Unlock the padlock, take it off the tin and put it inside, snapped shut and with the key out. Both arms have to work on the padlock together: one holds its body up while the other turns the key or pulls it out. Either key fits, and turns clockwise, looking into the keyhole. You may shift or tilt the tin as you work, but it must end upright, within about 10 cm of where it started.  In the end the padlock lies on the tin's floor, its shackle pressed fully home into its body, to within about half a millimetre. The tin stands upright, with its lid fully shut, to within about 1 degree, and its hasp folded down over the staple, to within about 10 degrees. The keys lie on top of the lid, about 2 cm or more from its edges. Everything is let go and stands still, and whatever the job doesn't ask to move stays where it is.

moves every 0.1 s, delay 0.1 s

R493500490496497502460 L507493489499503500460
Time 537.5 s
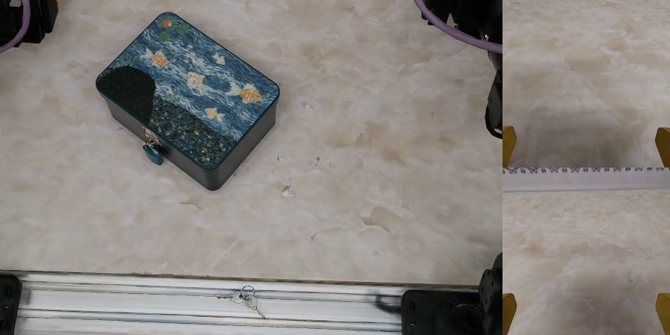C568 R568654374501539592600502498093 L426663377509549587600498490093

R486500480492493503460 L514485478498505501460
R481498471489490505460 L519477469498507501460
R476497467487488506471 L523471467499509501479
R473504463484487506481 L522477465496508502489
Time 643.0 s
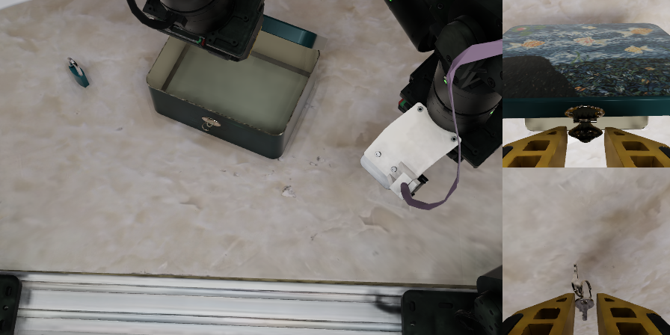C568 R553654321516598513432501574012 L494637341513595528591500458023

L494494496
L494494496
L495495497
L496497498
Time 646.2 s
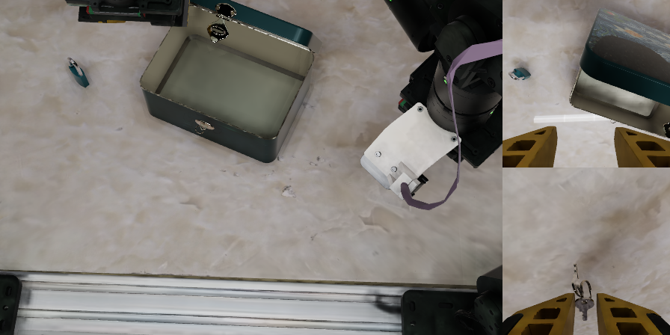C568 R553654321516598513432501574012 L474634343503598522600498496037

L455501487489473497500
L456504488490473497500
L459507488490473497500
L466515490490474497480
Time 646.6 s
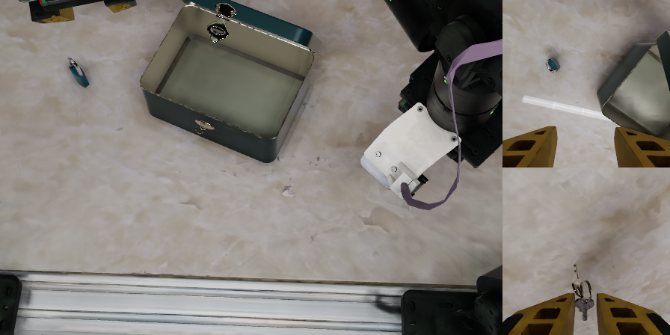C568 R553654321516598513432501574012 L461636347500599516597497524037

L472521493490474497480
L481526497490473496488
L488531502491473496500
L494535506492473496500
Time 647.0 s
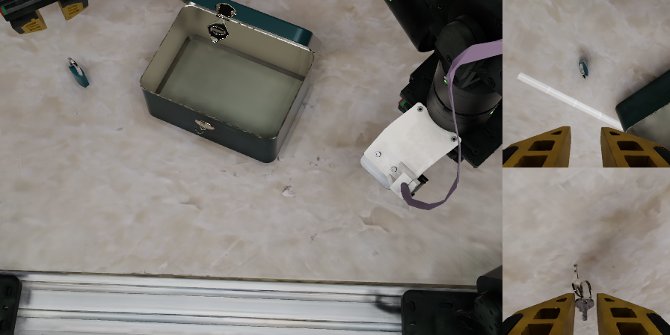C568 R553654321516598513432501574012 L450642348497600507587499549018

L496536505492475496500
L498529502494479497500
L500524499496486497500
L502521496496491497500
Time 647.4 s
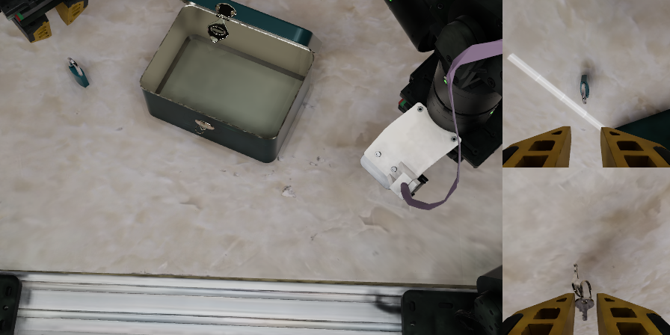C568 R553654321516598513432501574012 L448651352497600502575501566018

L502520493496494498500
L502519493496495498500
L501517492497496498500
L501515492497496498500
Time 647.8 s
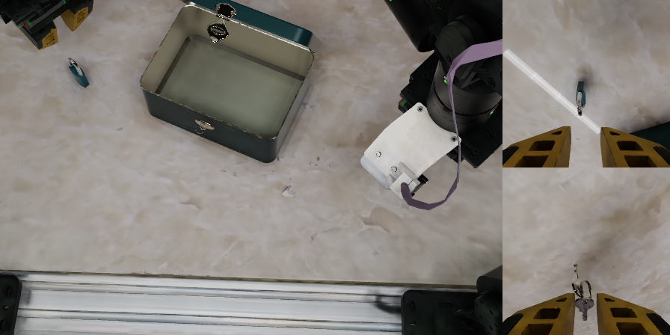C568 R553654321516598513432501574012 L449655353498600502572500569018

L501515492496497499500
L501514493496497499500
L500514491496497499500
L500511490496497499500
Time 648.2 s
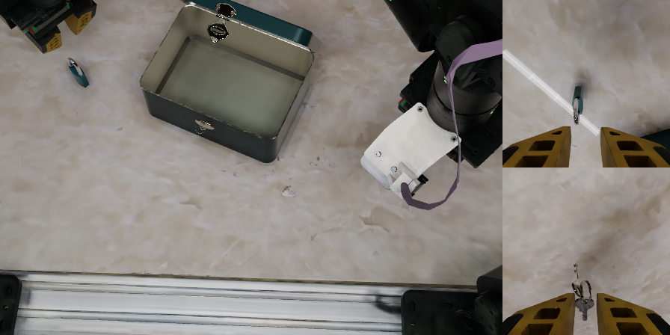C568 R553654321516598513432501574012 L449658353498600502572500569018

L500508490496497499500
L500506490496497499500
L500506490496497499500
L500506489496497499500
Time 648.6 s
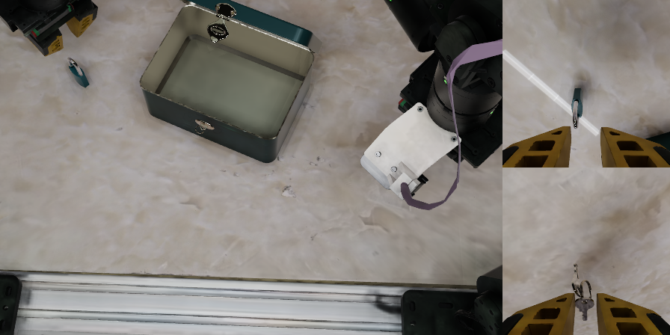C568 R553654321516598513432501574012 L449659354498600503572500570018

L500506489495497499500
L500505490496498499500
L500502494497498499500
L499501495
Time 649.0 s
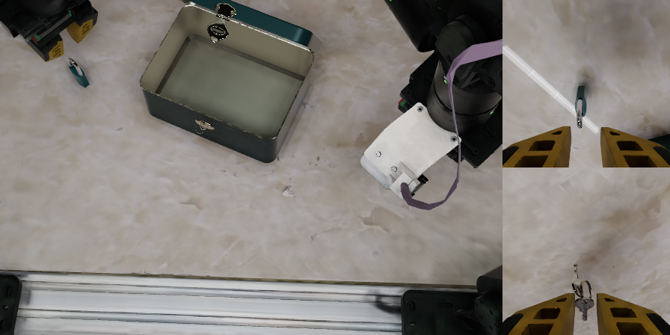C568 R553654321516598513432501574012 L449660352499600500570501571018

L499500497
L499500497
L499500497
L499500497
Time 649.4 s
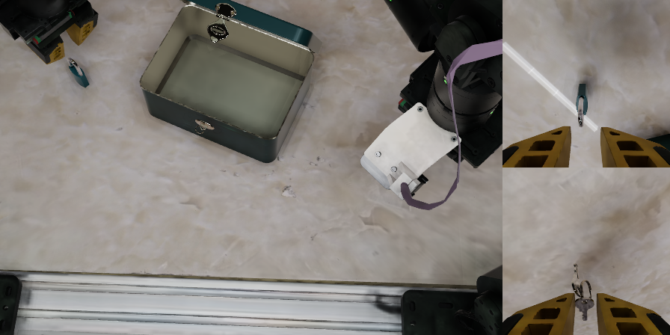C568 R553654321516598513432501574012 L449661352500600499570501572018

L499500497
L499500497
L499500497
L499500498
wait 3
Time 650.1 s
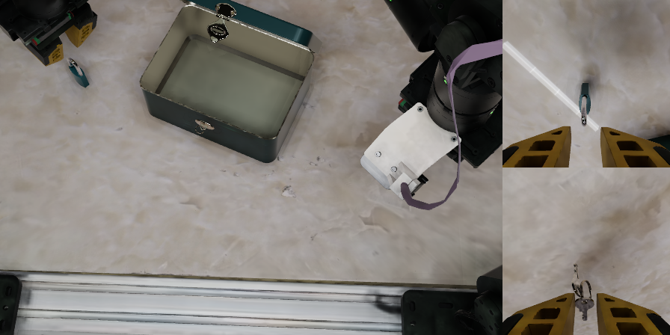C568 R553654321516598513432501574012 L449661351499600499570502572018

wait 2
L502506499
L503510497
L504512497
L505512502
L506511507504501498500
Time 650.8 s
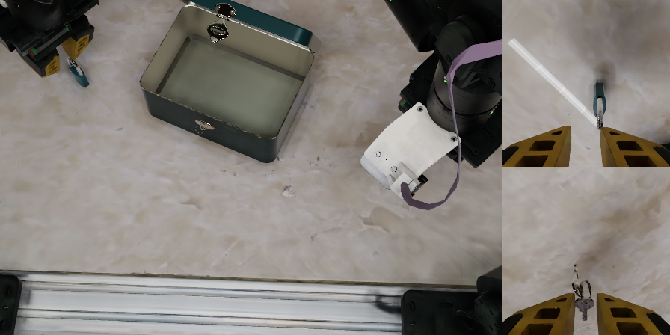C568 R553654321516598513432501574012 L447663348497600495569506572018

L507511509505501498500
L507509509505501498493
L507509509504501498493
L507508508504501499493
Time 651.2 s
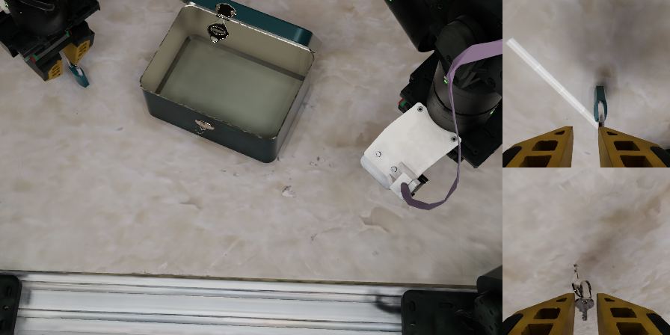C568 R553654321516598513432501574012 L447665348498600496569504572013

L506508507503501499500
L505508506
L504507505
L505507505
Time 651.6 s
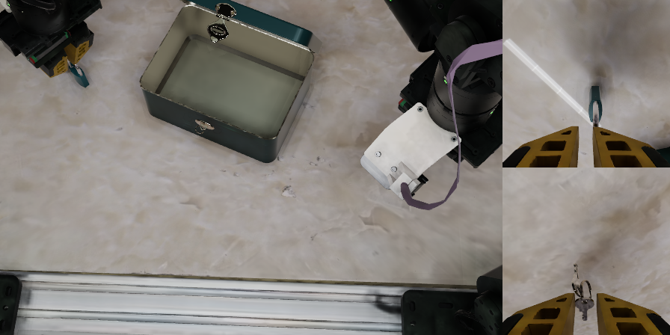C568 R553654321516598513432501574012 L448665349499600497569503572007

L504508505
L504507505502501500493
L504507505502501500493
L503507503
L502507503
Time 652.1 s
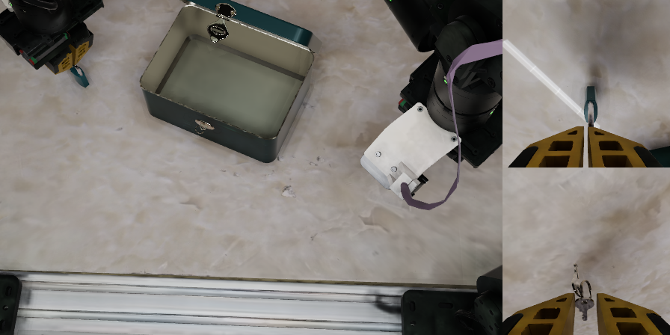C568 R553654321516598513432501574012 L449665349499600498569502572000

L502506502
L502506502
L502507502
L502508502
L501510502
L501510502
L501510501
L501510500
L501510500
L501510500
L501510500
L501510500
L501510500
L500503500
L500496500500499501500
L500493501
L501489502
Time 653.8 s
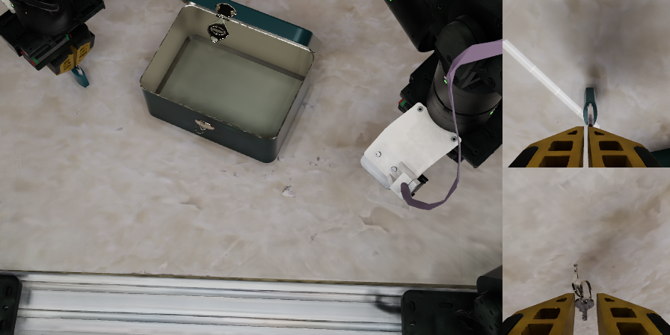C568 R553654321516598513432501574012 L449666349499600498569502572000

L501489502501500500526
L502489502501500500526
L503492503501500500518
L503495503
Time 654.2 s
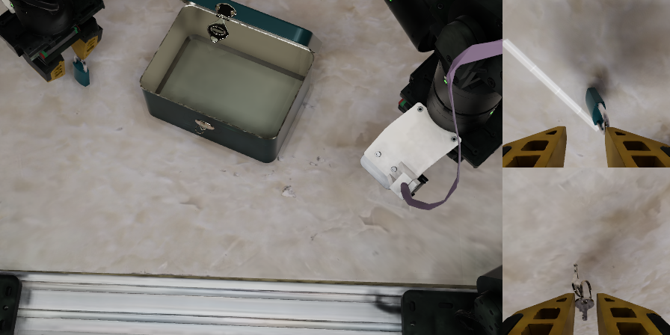C568 R553654321516598513432501574012 L449666349499600497569502572024

L503498503
L503501503
L503504504
L503505504
L502507502
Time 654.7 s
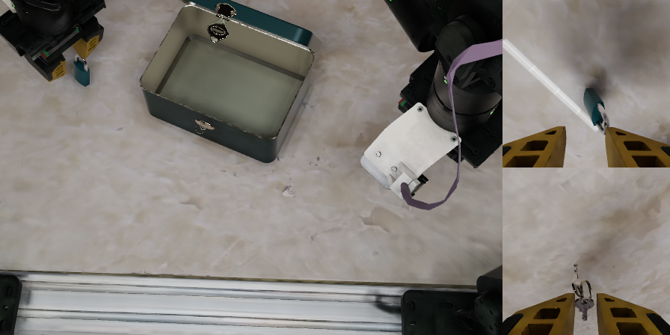C568 R553654321516598513432501574012 L449666350500600498569501572025

L500509500
L500507499
L502500505
L503496507504500499500
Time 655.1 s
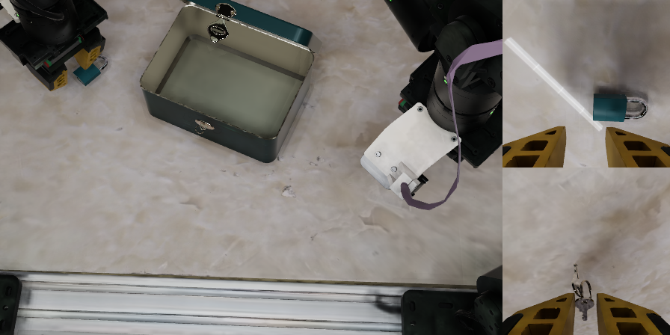C568 R553654321516598513432501574012 L448669348498600495569505572025

L503496507504500499500
L503496506503500499500
L503496506503500499500
L503496505503500499500
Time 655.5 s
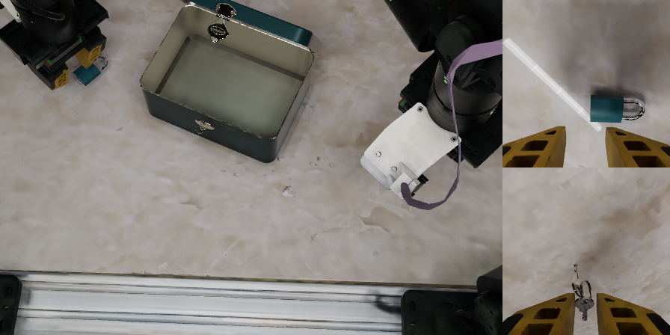C568 R553654321516598513432501574012 L449670349499600496569504572025

L502496505
L502496504
L501496503
L501496503
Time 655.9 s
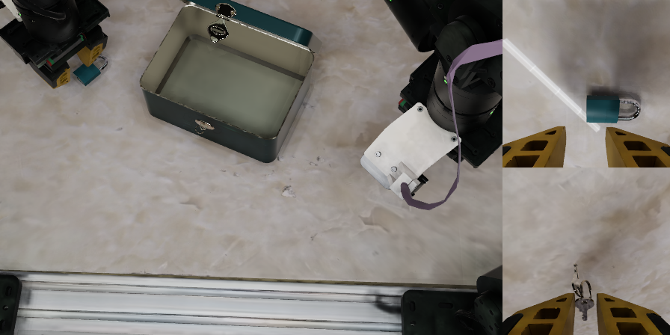C568 R553654321516598513432501574012 L449670349499600497569503572025

L501496503
L501496503
L501496502
L501496502
L500496502
L500496503
L500496502
L500497502
L500497501
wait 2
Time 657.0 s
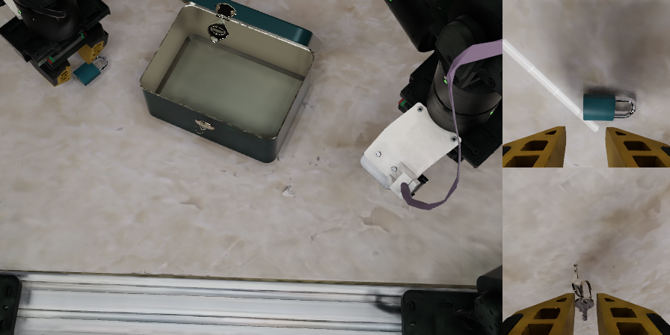C568 R553654321516598513432501574012 L450669350500600498569502572025

hold
hold
hold
L503501504500499501536
L506501509500499501536
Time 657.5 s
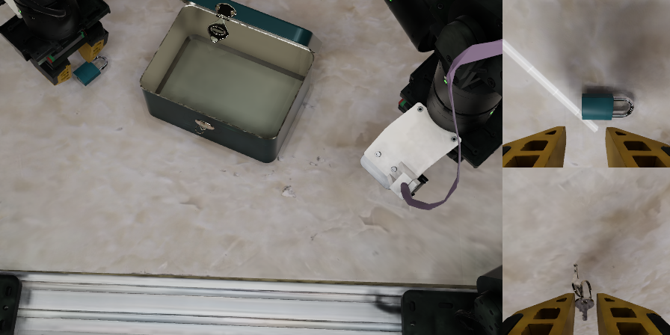C568 R553654321516598513432501574012 L450668350500600499569501572033

L508504511499499501519
L507511508497499502500
L502523500495499503500
L499529495494500504500
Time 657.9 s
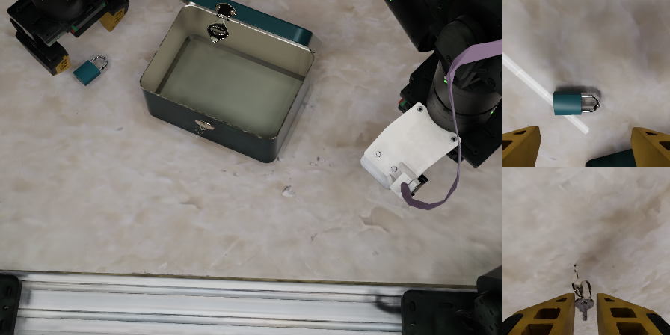C568 R553654321516598513432501574012 L453666355502600503568496573060

L498526494495500503500
L497527494495500503500
L496529493495500503500
L496531491494500503500
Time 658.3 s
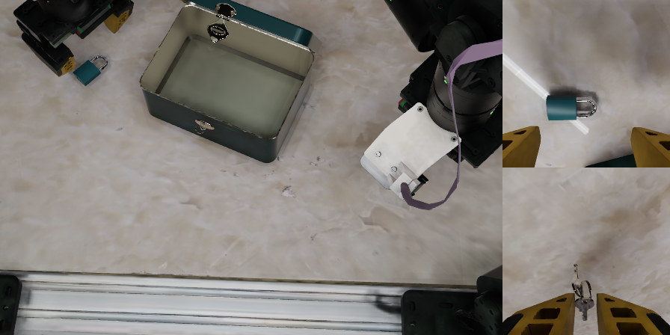C568 R553654321516598513432501574012 L454667356502600503568496573060

L495530491494500503500
L496529491494500503500
L496529491495500503500
L495528491494500503500
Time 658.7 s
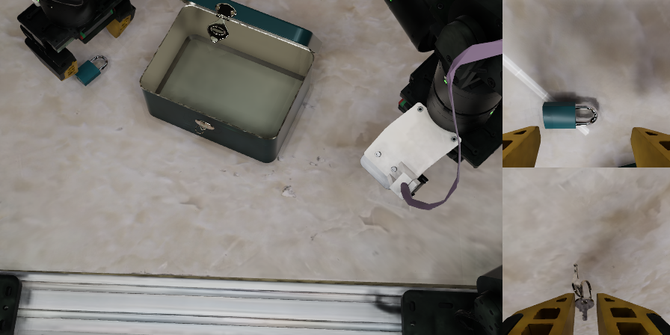C568 R553654321516598513432501574012 L454670356502600503568496573060

L495527490494500503500
L495524491494500503500
L495523490494500503500
L495522490494500503500
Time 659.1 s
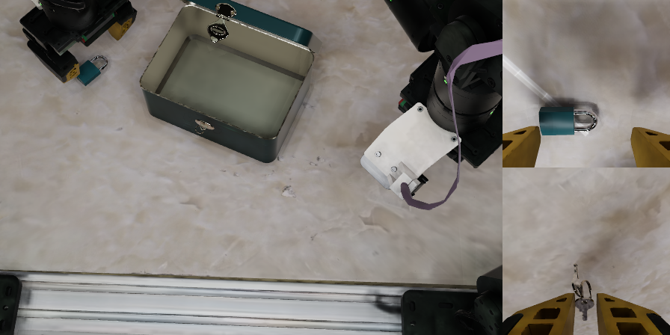C568 R553654321516598513432501574012 L454671356502600503568496573060

L495522489494500503500
L495522489494500503500
L495519490495500503500
L497510495497500502500
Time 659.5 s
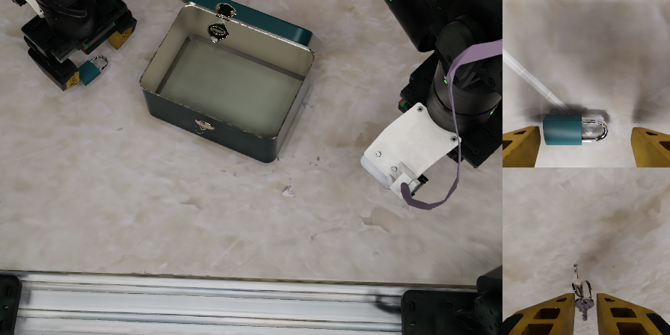C568 R553654321516598513432501574012 L453675354500600500568500573060

L500503499
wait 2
L499500500500500500494
L497499500500500500494
L497499500500500501489
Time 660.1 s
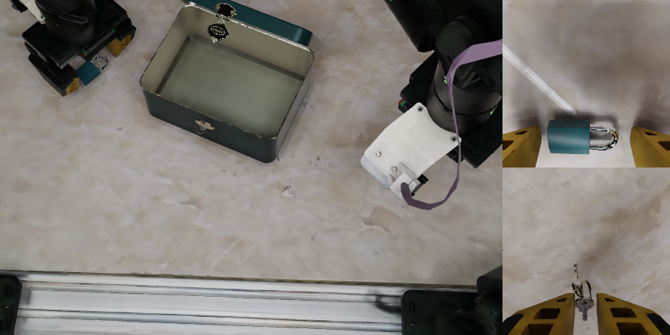C568 R553654321516598513432501574012 L453677354500600499568501573057

L497499500500500501493
L498499499
L498499499
L498499500
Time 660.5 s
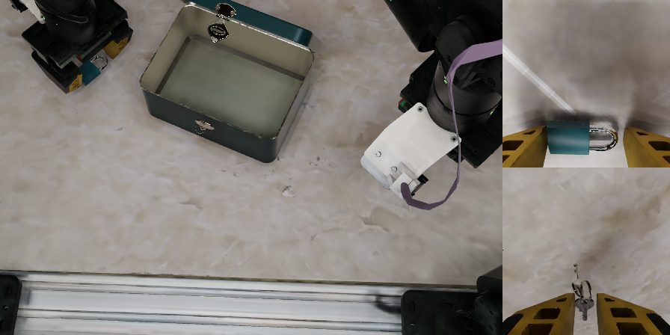C568 R553654321516598513432501574012 L453677354499600499568501573049

L498499499
L498499499499500500494
L498499499499500500494
hold
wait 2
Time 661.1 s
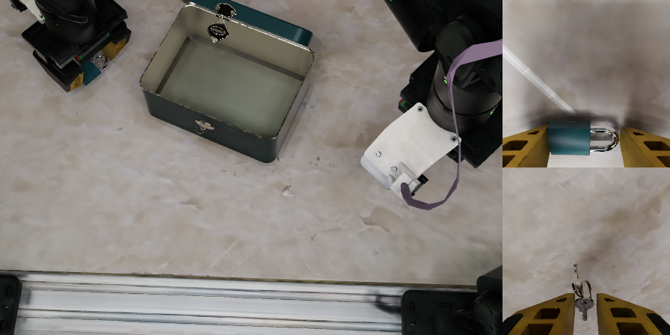C568 R553654321516598513432501574012 L452677354499600499568501573044

hold
L500499499499500500460
L500499499500500500460
L500499499500500500460
L500499499500500500460
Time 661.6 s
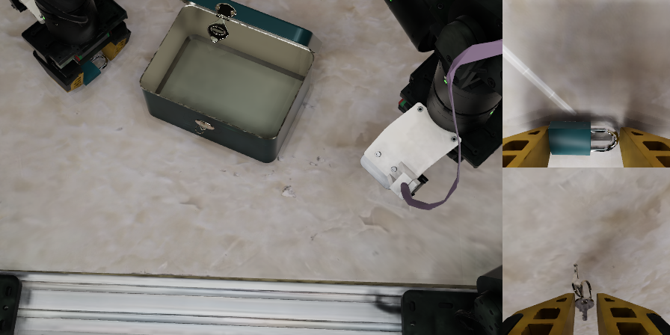C568 R553654321516598513432501574012 L452677354499600499568501573044

L500499499500500500460
L500496499
L500493499
L500485499
L500477499
L501478501
L502479505
L502482506503500498490
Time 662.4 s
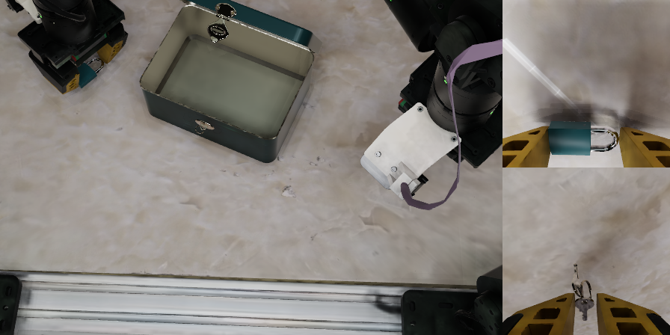C568 R553654321516598513432501574012 L452675352497600495568505573044

L503484507504500498490
L504484508504500498490
L504485508505500498490
L504487507504500498490
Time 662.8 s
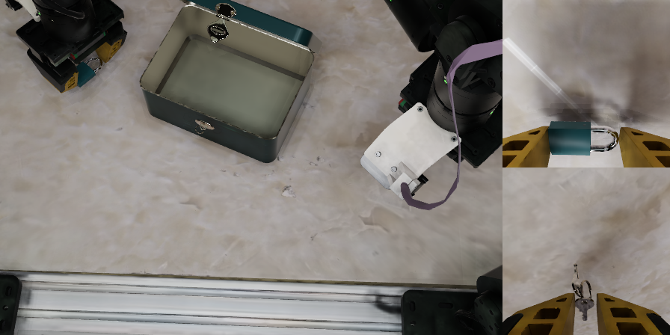C568 R553654321516598513432501574012 L452674352497600495568505573044

L502491504503500499490
L501497502
hold
hold
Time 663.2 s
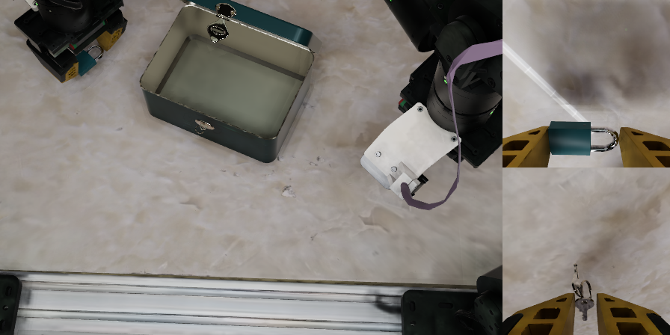C568 R553654321516598513432501574012 L452671354499600498568502573044

hold
L503483498503499497490
L506465495507497494490
L514455490512495491490
L522457485514492489490
L528473479513490490490
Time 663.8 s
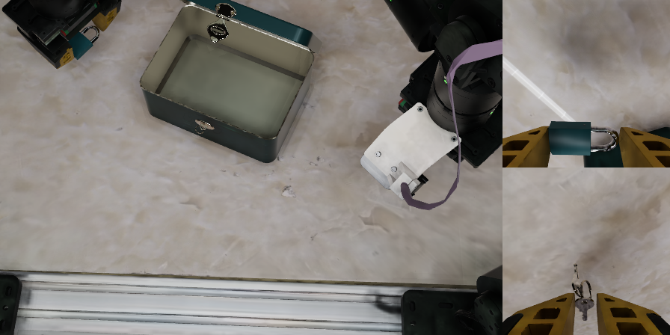C568 R553654321516598513432501574012 L454659354505599510566489574043

L529489478512488492490
L531498485514486492490
L532499494518484491490
L532500506520483489490
